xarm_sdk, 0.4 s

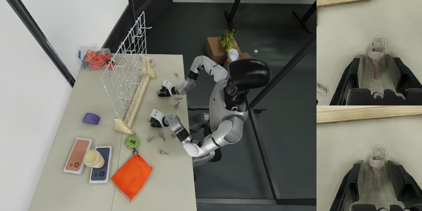R 331 -209 10, 81 -16 -56, -22 -97 -4, 36. L 353 10 11, 67 -20 -71, -31 -95 -2, 37. Camera 276 420 885, 6 -52 -85, -99 -11 0
right.set_servo_cartesian([331.0, -209.5, 9.9, -175.7, -56.0, -16.5])
right.set_gripper_position(381)
left.set_servo_cartesian([353.2, 10.5, 11.0, -178.4, -44.5, -19.0])
left.set_gripper_position(383)

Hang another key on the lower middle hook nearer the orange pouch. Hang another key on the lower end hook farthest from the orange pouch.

right.set_servo_cartesian([330.5, -209.9, 8.7, -176.0, -55.9, -16.2])
right.set_gripper_position(329)
left.set_servo_cartesian([352.4, 11.1, 9.1, -177.6, -44.3, -19.7])
left.set_gripper_position(331)
